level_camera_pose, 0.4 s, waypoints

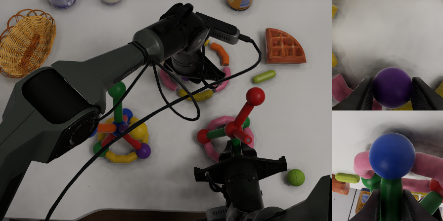R 132 753 208, 6 63 77, -98 20 -9, 17. L 39 768 379, 6 99 12, 88 1 -48, 33. Camera 805, -1 93 36, 100 1 0
R533688302506563577402520491017 L510692345506599512588501452033

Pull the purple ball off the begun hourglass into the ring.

R533688302506563577402520491005 L509695345505599511588501452021
